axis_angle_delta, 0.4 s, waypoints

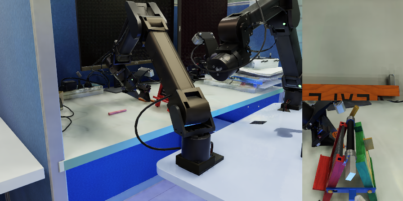R 184 70 156, 92 -19 -35, -19 -98 1, 26. L 461 55 12, 4 -68 -73, -100 -4 -2, 59. Camera -294 702 267, 71 -65 -26, -68 -74 0

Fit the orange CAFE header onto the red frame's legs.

right position: 0.0 0.0 0.0
left position: -2.6 0.1 8.1; rotation: 0.08 0.63 0.77 26.5; gripper: 1.8
